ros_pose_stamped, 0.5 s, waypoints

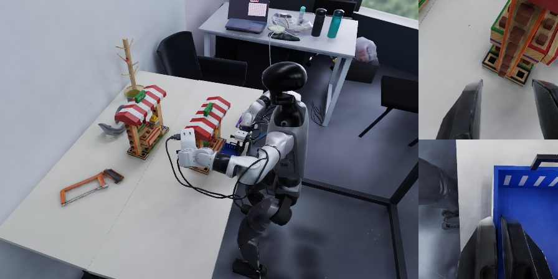R 164 -12 26, 5 70 -71, 100 -8 -1, 3. L 304 192 206, 26 -73 -64, -92 -39 6, 32. Camera 13 864 972, 23 -68 -70, -95 -31 0
right_pose: {position: {x: 0.1643, y: -0.0116, z: 0.0263}, orientation: {x: -0.681, y: -0.626, z: -0.275, w: 0.262}}
right_gripper: {position: 0.0030}
left_pose: {position: {x: 0.3035, y: 0.1915, z: 0.2064}, orientation: {x: 0.761, y: -0.490, z: 0.338, w: 0.259}}
left_gripper: {position: 0.0318}

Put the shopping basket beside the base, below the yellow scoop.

right_pose: {position: {x: 0.1639, y: -0.0139, z: 0.0246}, orientation: {x: -0.683, y: -0.624, z: -0.274, w: 0.263}}
right_gripper: {position: 0.0212}
left_pose: {position: {x: 0.3037, y: 0.1911, z: 0.2064}, orientation: {x: 0.761, y: -0.489, z: 0.339, w: 0.258}}
